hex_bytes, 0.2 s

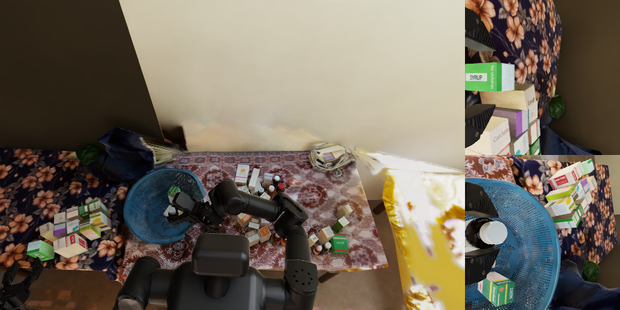R -243 1079 442, -70 67 24, 32 0 95, 43. L -827 1167 265, -24 38 90, 97 0 25, 73. Camera 1305, 1 82 57, 100 -1 0

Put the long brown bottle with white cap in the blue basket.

80779F96C8867CE79BFFF800800800800800800524
